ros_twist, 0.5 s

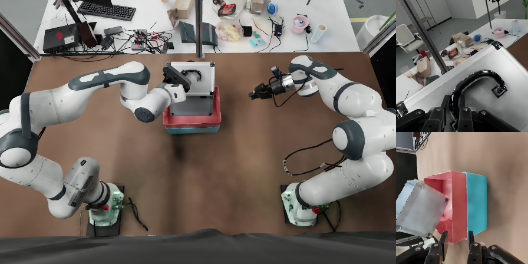R 495 -270 248, -3 82 -57, 2 -57 -82, 31. L 496 88 442, 82 -35 -45, -51 -79 -33, 17. Camera -143 13 1315, 37 1 -93, 0 -100 -1

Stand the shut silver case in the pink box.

right_twist: {linear: {x: 0.000, y: -0.001, z: -0.001}, angular: {x: 0.00, y: 0.00, z: 0.00}}
right_gripper: {position: 0.031}
left_twist: {linear: {x: 0.024, y: 0.001, z: -0.098}, angular: {x: 0.00, y: 0.00, z: 0.00}}
left_gripper: {position: 0.000}
